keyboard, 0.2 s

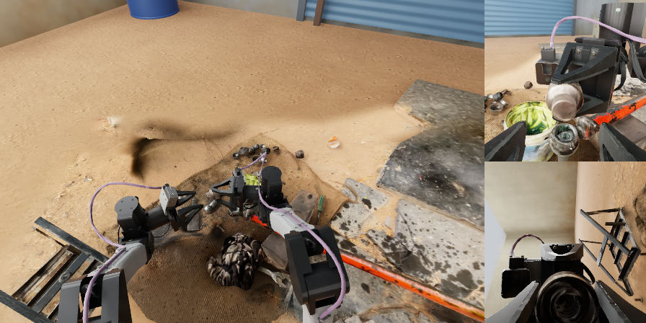R -95 628 461, -100 1 7, 1 100 -3, 38. L -152 623 429, 87 1 49, 49 -2 -87, 50. Camera 925, -1 73 69, 100 2 0

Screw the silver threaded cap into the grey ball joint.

R> x38 L> d10 f3 w5 x1
